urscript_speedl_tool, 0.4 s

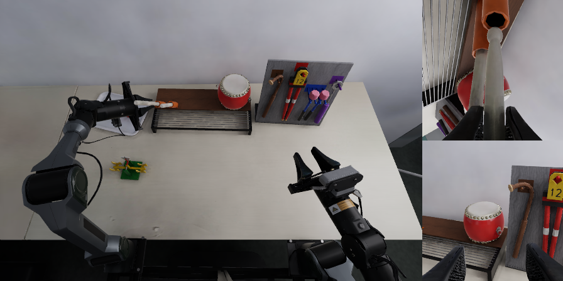R 236 537 226, -29 14 95, 96 0 29, 44. L -235 644 478, 61 56 56, -22 -56 80, 14. Camera 850, -2 89 45, 100 2 0

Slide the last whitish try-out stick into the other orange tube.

speedl(in_tool([0.000, 0.000, 0.000, 0.00, 0.00, 0.00]), a=5) # right
rq_move(138) # right
speedl(in_tool([0.013, -0.002, 0.019, 0.00, 0.00, 0.00]), a=5) # left
rq_move(255) # left
